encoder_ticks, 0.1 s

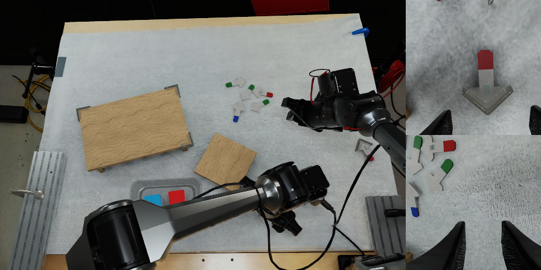R joints 12 90 -52 34 -16 19, 351 -166 70, 29 33 -90, -25 -88 -40, 29. L joints -68 110 -79 66 -1 -32, 136 -77 43, 0 -1 -100, -72 -69 0, 60. Camera 18 48 837, 36 2 -93, -1 -100 -2
2181,3076,1456,2437,1866,2262,29,1273,3301,1144,2796,2042,1685,60

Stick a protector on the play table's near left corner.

2181,3076,1456,2437,1866,2262,29,1273,3309,1162,2768,2042,1685,60
